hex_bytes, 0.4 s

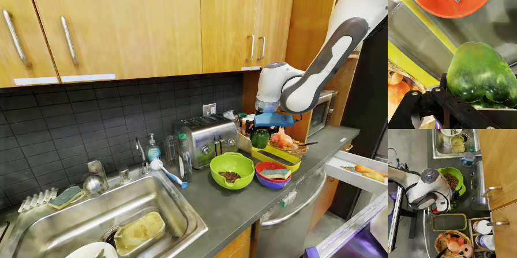R 296 319 687, 5 95 31, -99 0 14, 78. Camera 630, -2 35 94, 100 6 0

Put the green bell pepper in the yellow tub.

6F55AE8908DF815A1D8DC
